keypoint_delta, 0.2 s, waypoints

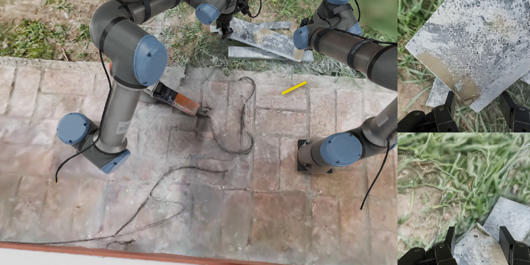R 490 1073 644, 1 100 -1, 40 -1 -92, 52. L 112 1076 703, -1 100 -1, 41 0 -91, 53. Camera 1122, 1 98 21, 100 -1 0

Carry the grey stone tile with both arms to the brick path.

R498498500503499492495500512 L502497499498499509505499494
